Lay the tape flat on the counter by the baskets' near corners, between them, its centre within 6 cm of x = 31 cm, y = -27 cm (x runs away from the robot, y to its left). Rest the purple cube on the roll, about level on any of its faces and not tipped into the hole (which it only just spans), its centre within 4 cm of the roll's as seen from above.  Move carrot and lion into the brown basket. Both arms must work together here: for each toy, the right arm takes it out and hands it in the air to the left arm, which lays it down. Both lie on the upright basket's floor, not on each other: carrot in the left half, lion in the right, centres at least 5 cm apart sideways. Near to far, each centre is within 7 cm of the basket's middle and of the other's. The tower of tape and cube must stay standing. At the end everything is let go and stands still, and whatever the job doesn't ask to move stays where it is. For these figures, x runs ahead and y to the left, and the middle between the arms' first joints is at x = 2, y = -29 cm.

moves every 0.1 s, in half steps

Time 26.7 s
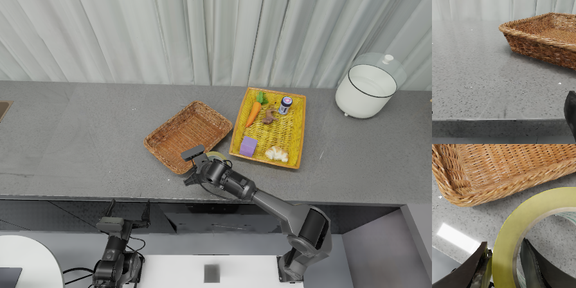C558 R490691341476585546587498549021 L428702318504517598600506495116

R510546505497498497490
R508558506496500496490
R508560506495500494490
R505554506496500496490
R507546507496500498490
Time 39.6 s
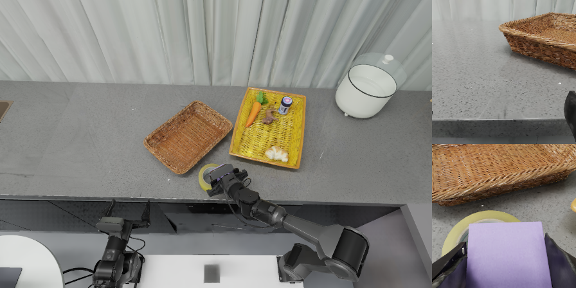C558 R505698343461555574587496549058 L428702318504517598600506495116

R497520497494502500524
R497520497494502500519
R499522496492502499500
R498522494492502499500
R498522494492502499500
R498522494493502498500
R498522494493502498500
R498522494492502499500
R499522496493502498500 L501488501500500497500
R499522496493500498500 L503476503500500494500
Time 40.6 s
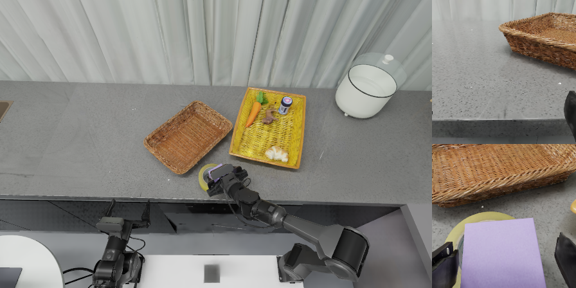C558 R505697344460554574587496549078 L428703318504518598600506495116

R498500489492500499500 L507442507499500487495
R498476483492498499500 L512406511500500479495
R500444482493500501500 L520364522501502467493
R503420482496500504500 L526344530500504460495
R517428519490514506494 L534342547494504454492
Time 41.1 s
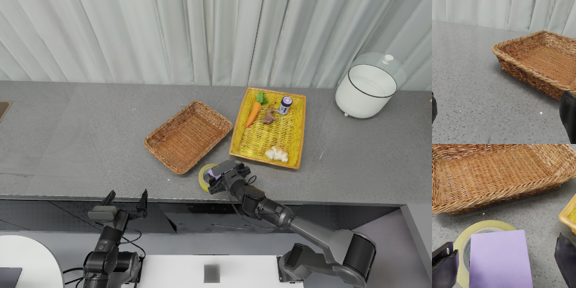C558 R507687342461555574588497548077 L431684322508521598599490494106

R529442557484524512494 L539348559492506451493
R540462593479534516492 L546368574486508448490
R543480612476538518495 L553384584482510446493
R542490620478538520492 L555410593476512446491
R541492622482536522494 L556426597474514446494
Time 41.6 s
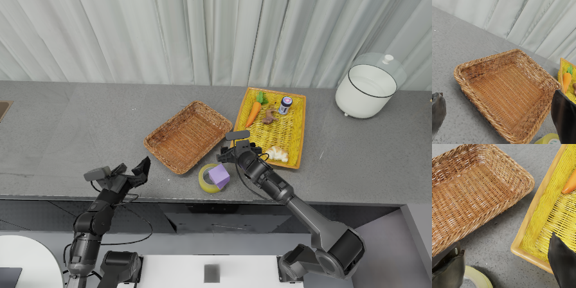C558 R518679363477561576597509522065 L440664339520531593590456495091

R541498622489534523492 L555444598475514447492
R541502622493532525494 L556454597475514450494
R541508622497530524492 L559466597475514450491
R541508622500530524494 L561472596473514449494
R539510620503528524492 L562474595475514445491
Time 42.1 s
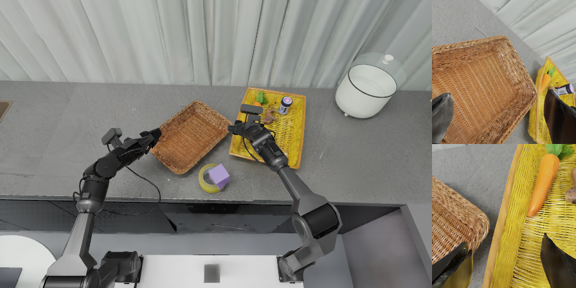C558 R531682388492565576598518495052 L449666364536545582572431506077

R541508619507528526494 L562472595477514443494
R541506619508528525492 L562470595478514442491
R539500620511526525494 L562466595481516439494
R535492613513524523492 L558458577488516444493
R535486603513522523495 L554446561493516450495
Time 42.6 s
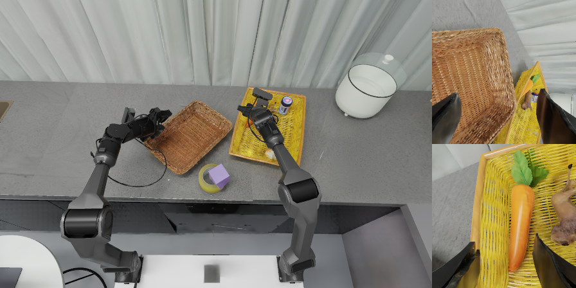C558 R543690412504564577593526474040 L456676389552547571547415522064

R521478575513516521500 L546430531502516460500
R510470550513510518500 L539418505506516468500
R496462525512504516500 L535410482511514477500
R488456513513498515500 L533404468513514481500
R484454506513496512500 L532402464514514482500
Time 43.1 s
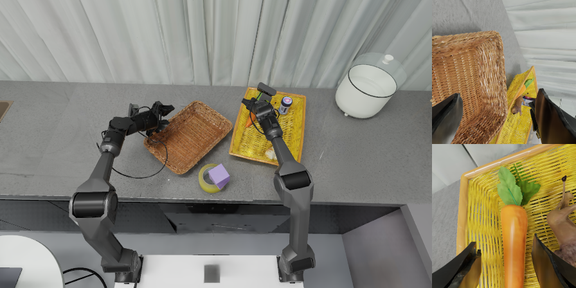C558 R547693420507565576590529467039 L457679396557545569539412526063

R484452503513496512500 L532402464515514484500
R484452503515496511500 L534404462514514485500
R484452503515496511500 L531404462514514485500
R484452503515496511500 L531404462514514485500
R484452503515496511500 L531406462514514485500
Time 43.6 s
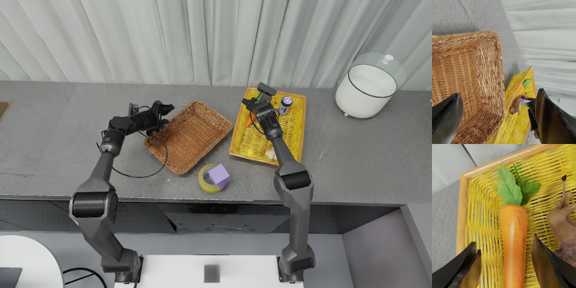C558 R547693420507565576590529467039 L457678397557545569538411526063

R484452503515496511500 L532406461514514485500
R484452503515496511500 L532406461514514485500
R484452503515496511500 L532406461514514485500
R486456502512496511500 L532406461514514485500
R489466502509498508500 L531406462514514485500
R494482502505498503500 L526416463513512488500
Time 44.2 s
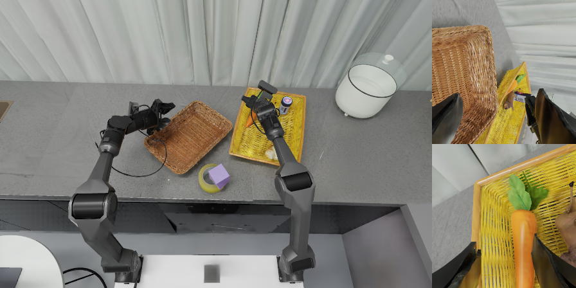C558 R546689421504562579589534469039 L459673395560541569536410523063

R497488503 L519438470509510492500
R497488503 L516456475506508495500
R497488503 L516460478506508495500
R497488503 L514460480506508495500
R497488503 L514460480506508495500
R497488503 L514460480506508495500
R497488503 L514462480506506495500
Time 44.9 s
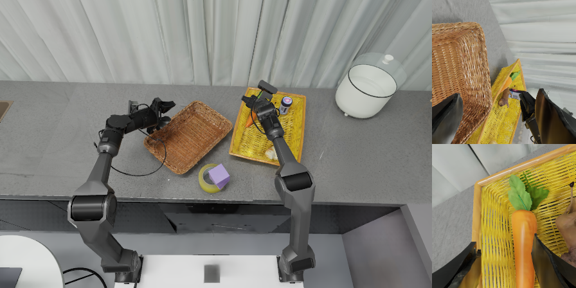C558 R546689421504562579589534469039 L460671395561540569535409521063

R497488503 L514462480506506495500
R497490503 L511468482504506496500
R499490501 L508472485504506496500
R499492501 L508474485504504496500
R500494500 L509474486504504496500
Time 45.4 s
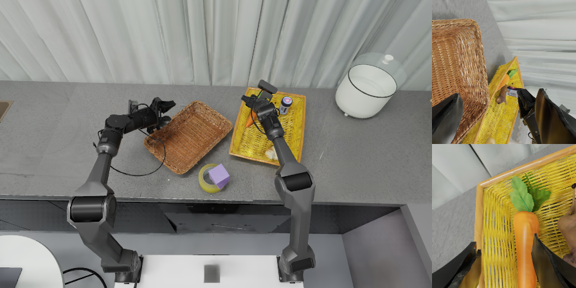C558 R545688421503561579589535470039 L460670394562539568535408521063

R500494500 L509476486503504497500
R500494500 L508476488
R500496500 L508476488504504499500
L507476486504504499500
R497496500 L507478486504504499500
R500496500 L507478486504504499500
R500518503496502498500 L507478486504504499500
R501542504490506495500 L507478486504504499500
R502572506483510493500 L507478486
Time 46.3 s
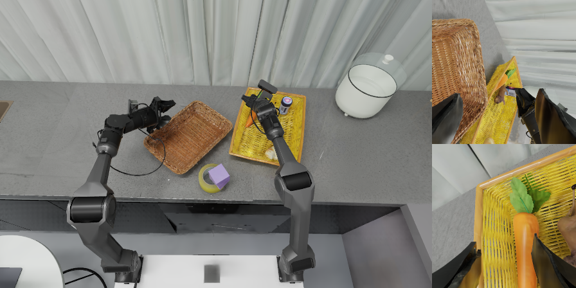C558 R546690422505561579588534468039 L460668394562538569534408520063

R504600504476514491500 L508484488
R502602506476512491500 L508488491
R502594509478510493500 L506488492
R505574512485506495500 L505488490
R505558512489504496500 L505488490
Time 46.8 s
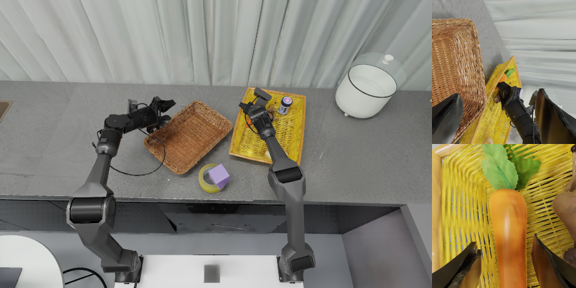C558 R546707424511570571587527460039 L460668393562538569534408520063

R504536507492502497500 L506488492
R506520500495502497500 L506488492
R506510495495502497462 L505488490
R505510493495502497462 L505488490
R505510493495502497475 L506488492
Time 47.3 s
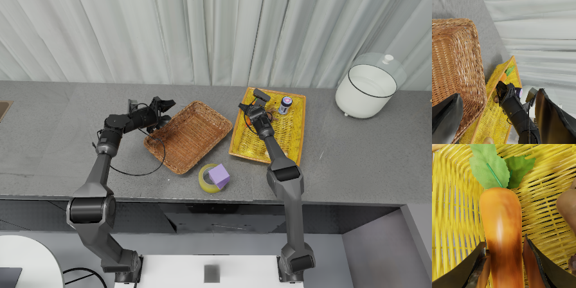C558 R546709426511570570587527459025 L460668393562538569534408520063

R505510493495502497477 L508488491
R505510493495502497477 L506488492
R505510493495502497477 L505488490
R502486490500496503490 L505488490
R498462489506490510490 L506488492
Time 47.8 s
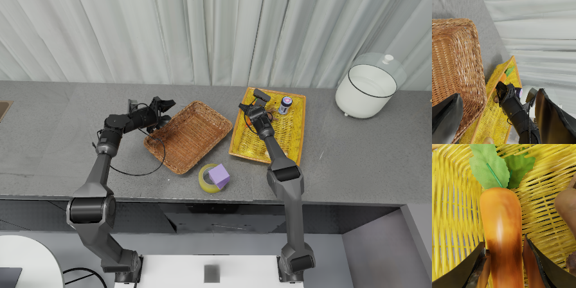C558 R546709425511571570587527459025 L460668393562538569534408520063

R494426484514482519490 L506488492
R488392487522478528490 L505488490
R473378473527472537490 L505488490
R460380461527468543490 L506488492
R438410442523468547490 L506488492
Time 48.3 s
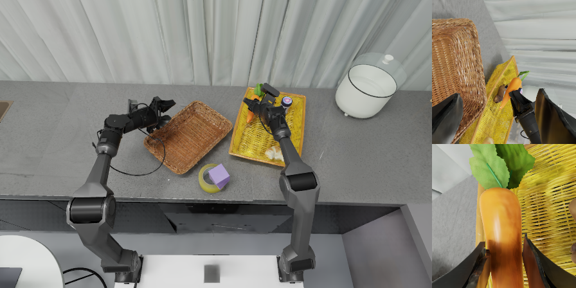C558 R543691418484563576585548478024 L460668393562538569534408520063

R422438430517468549490 L505488490
R413458422511468549490 L524490484501508499500
R411466421508468549490 L541490477501512499500
R406466415504466553490 L567494467501518499500
R400466407499464557490 L589496459501524499500
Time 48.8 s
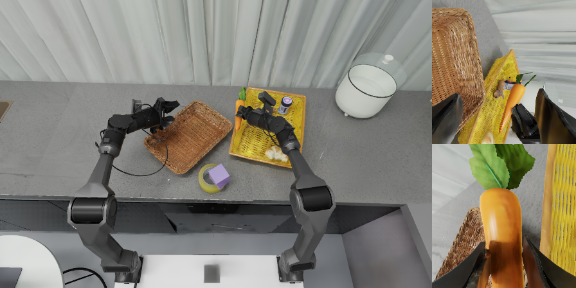C558 R526682401449548571569572501024 L466668391565538566535408518063

R393468400491460559490 L599500455500526500500
R383470392483454563490 L599504455499524499500
R392472398479456558490 L596504455499524499500
R401474406478458554490 L593506458497524500500
R427478429480466541490 L573506468499518499500
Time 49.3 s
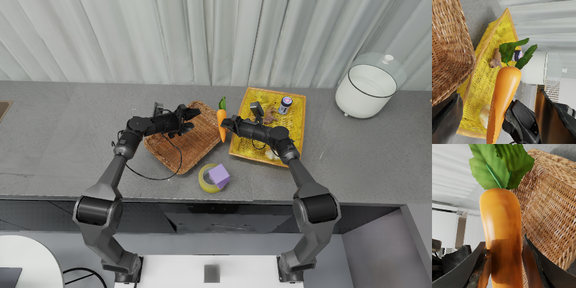C558 R509677384422533554544589508024 L485669384575538554538408512063

R447482448485474532490 L557506477499514499500
R464488468489484523490 L532502488500508500500
R472490477489488521490 L517500493
R476492481490490519490 L509496498
R477492483490490519490 L506494498
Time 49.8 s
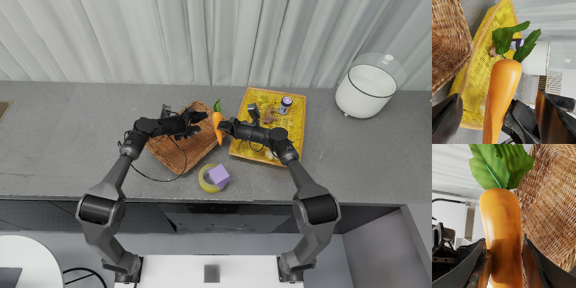C558 R506676381419531550541591509024 L490670382577539551539409511063

R477492483490490519490 L506494498
R477492483490490519490 L506494498
R477492483490490519490 L506494498
R477492483490490519490 L506494498
R480494486492490518490 L506496498
R485496492493494514490 L504496499
R490500495494496508490
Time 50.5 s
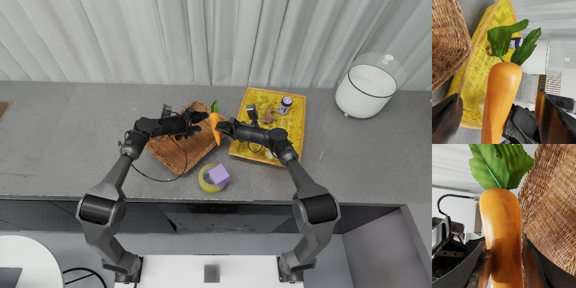C558 R504675379416527546535593508024 L491669381577539550539408511063

R493502498495498507490
R494502500495498507490
R494502500496498504490
R494502500496498504490
R496502498497498505490
R496502498497498505490
R494502500496498504490
R494500500497498505490
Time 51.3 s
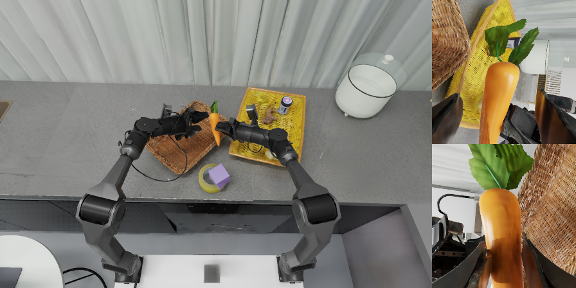C558 R504675378415527546535593508023 L491669381577538550539408510063

R494500500495498507490
R494500500497498505490
R494500500497498505490
R494500500497498505490
R494500500497498505490
R494500500497498505490
R496500498496498504490
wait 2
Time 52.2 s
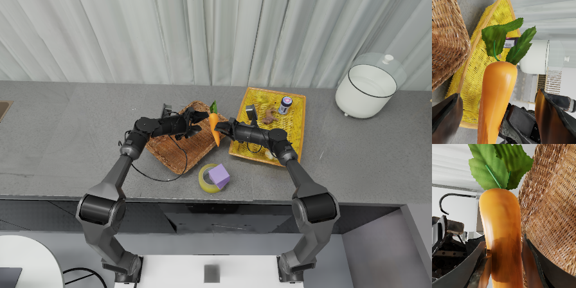C558 R503675378415527545533594507023 L491669381577538550539408510063

hold
hold
L515508511501496504500
L530514522505490509500
L539518529504490510500
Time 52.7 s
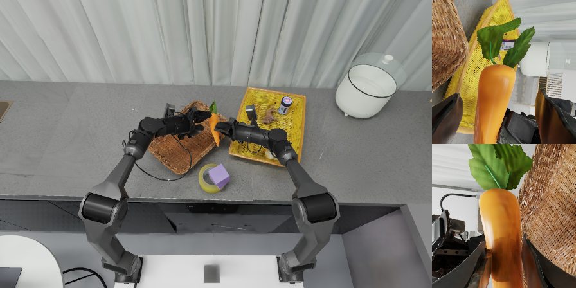C558 R503675378414526544532594506023 L494670383576539552540409510063

L540520534504490510500
L533518535504492507500
L528514531505494506500
L513506521505496503500
L501498513505496503500
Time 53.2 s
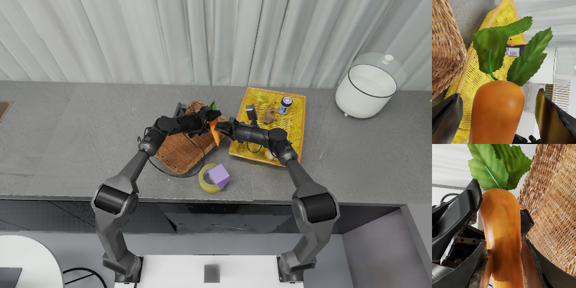C558 R503675378414526545532594506022 L502675388573541554542410511063

L494492505505498503460
L493490504505498503460
L493490504505498503460
R499502499500500500485 L499488499504498502464
R495504497 L500484497504498502465
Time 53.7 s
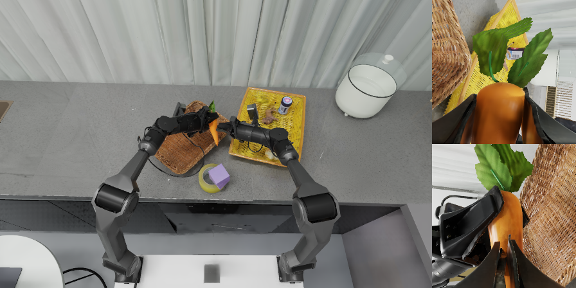C558 R504674379415526545532595506000 L501676389572542555543411511035

R496504496 L500482497506498500466
R496504496 L500482497506498500466
R497504497 L500482497
R497504497 L500482497
R495504497500500500540 L500482497
R496504496500500500540 L500482497
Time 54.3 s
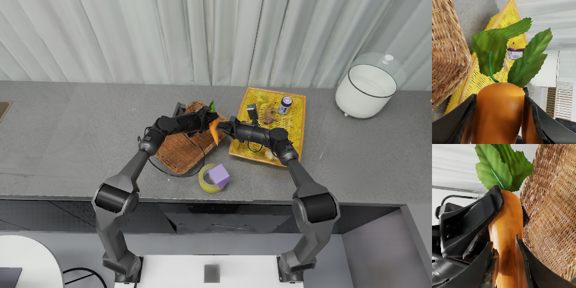C558 R503674379415526545532595506021 L501676390572542555544411511035

R497504497500500500534 L502484496
R500504500500500500514 L497486497
L493492501
L490496504
R504502502 L490498504
R504502502 L490498504
R522498491 L490496504
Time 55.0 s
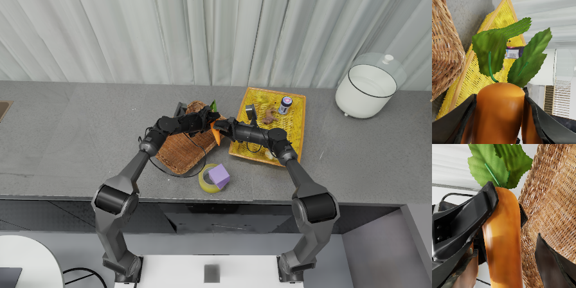C558 R503675378414526544532595506045 L502674389573541555543410510035

R541494483 L490494504
R570486470501502499500 L491494505
R587476463 L491494505
R593492485514512482507 L484496509508500509490
R590510511522522470507 L478500511513500515490
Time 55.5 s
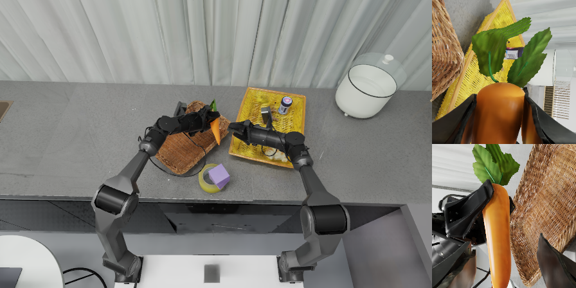C558 R517672374417528548536593509049 L502674389572541556544411509035

R581530538527530461510 L465502520522502531490
R577540557527536455507 L453502528530504543490
R577546566526538451510 L446502532538506552490
R579546569525540446507 L440508535538508558490
R583546570521538442510 L438514536535510560490
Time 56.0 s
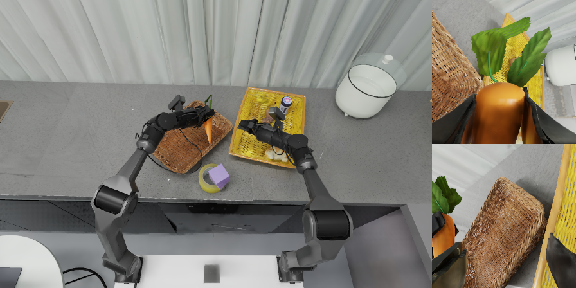C558 R531679383439540568565575513065 L495672393563547561567426488035

R588546572518538439507 L438516536533510562490
R594536580518540436510 L438520536530512561490
R601524590521542436507 L438522536529514563490
R594504588525538441509 L437526537527516564490
R584486583529532448506 L434528537526518565490
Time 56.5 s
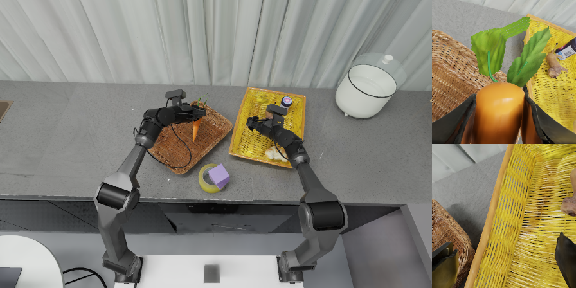C558 R545688396472554579590543502080 L487675397551558563586461467035

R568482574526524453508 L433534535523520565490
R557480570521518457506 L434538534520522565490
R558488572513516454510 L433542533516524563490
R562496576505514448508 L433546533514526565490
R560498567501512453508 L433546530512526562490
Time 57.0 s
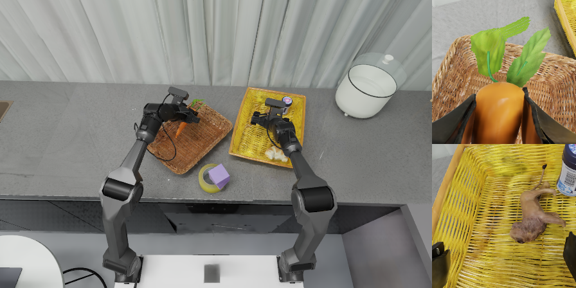C558 R557695406499564577598515489094 L478683401539570560584499446035

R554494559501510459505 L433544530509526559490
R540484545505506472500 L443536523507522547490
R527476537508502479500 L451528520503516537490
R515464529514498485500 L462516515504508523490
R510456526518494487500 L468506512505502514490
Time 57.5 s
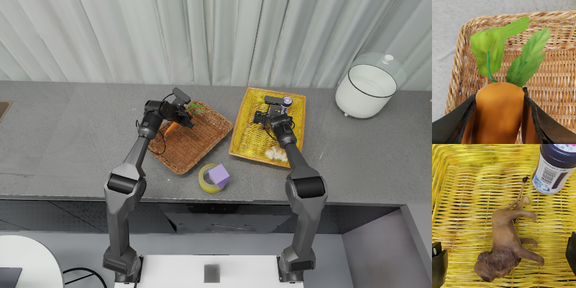C558 R563701410511572568598502482097 L473689403532577555573517434034

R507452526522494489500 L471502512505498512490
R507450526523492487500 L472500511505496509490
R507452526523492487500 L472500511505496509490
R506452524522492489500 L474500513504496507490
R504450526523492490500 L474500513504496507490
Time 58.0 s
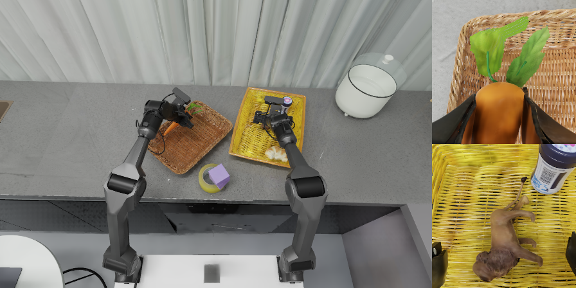C558 R563701410512572568598501482097 L472689403531577555573518434034

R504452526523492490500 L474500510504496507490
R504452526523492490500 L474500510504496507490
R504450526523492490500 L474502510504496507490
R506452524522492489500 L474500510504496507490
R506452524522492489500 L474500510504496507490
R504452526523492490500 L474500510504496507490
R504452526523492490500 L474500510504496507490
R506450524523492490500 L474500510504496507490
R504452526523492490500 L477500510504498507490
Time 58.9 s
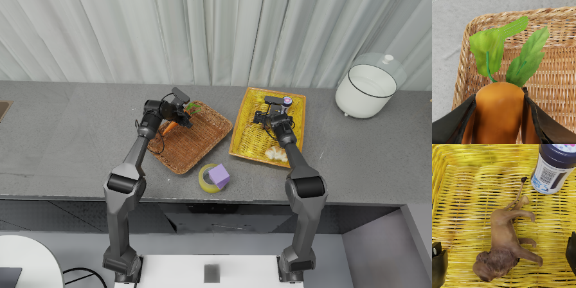C558 R563701410512572568598501482097 L470689404529578556573520434034

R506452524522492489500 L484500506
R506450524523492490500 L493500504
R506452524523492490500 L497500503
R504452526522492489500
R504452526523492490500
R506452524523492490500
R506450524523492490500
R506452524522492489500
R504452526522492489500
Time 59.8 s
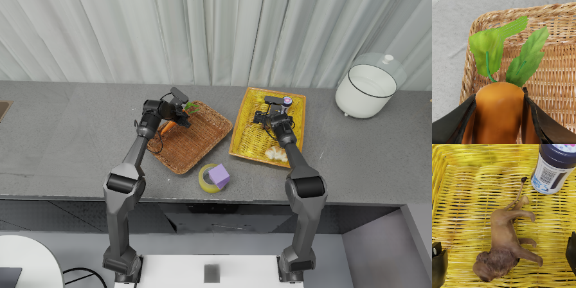C558 R563701410512572568598501482097 L469690405528578556573521435034

R504450526523492490500
R506452524523492490500
R502464520523492490500 L503520500494500502490
R499478514523492490500 L504540502487500503490
R499490517522492491500 L508568503478500506490
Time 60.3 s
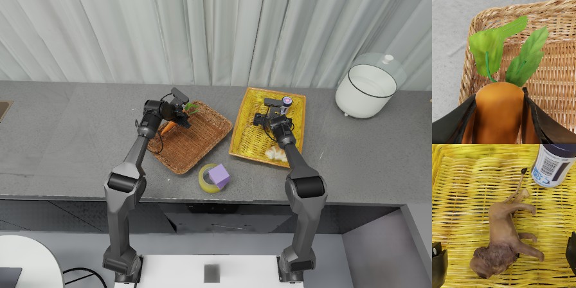C558 R563705409512573567598501481097 L469693405527579555572521434034

R497492521523492493500 L510590502473500508490
R498488531523492493500 L510592496473500508490
R498490537523490493500 L512582492477500507490
R500490540522490491500 L512562492486500505490
R500488540520488493500 L509544492493500501490
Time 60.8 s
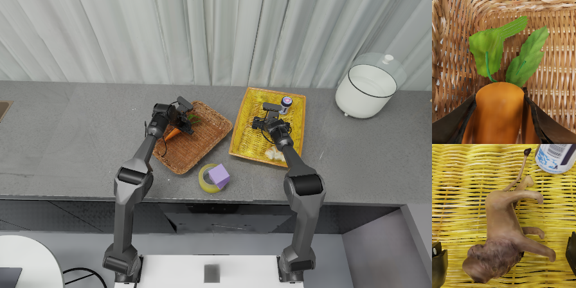C558 R563712409512574567598501480097 L469709406523587544572515432034

R501476534522488491500 L506526492
R502462533522490491500 L505514493
R502456530522490491460 L507498493499502499521
R504458529522490491460 L506496492497502500521
R503458527522490491460 L506496492497502500516
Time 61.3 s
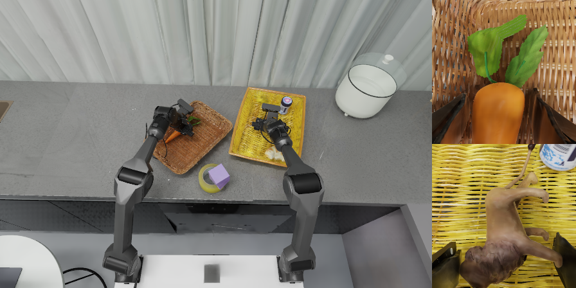C558 R562714410512574567598501481073 L469712406522587543572515432052

R503456527522490491460 L506496492
R503456527522490491460 L506496492
R504456526522490491460 L506496492
R503456527522490491490 L506496492
R503440524523482487490 L505478488501504499500
R504422523526472485490 L502460485506508498500
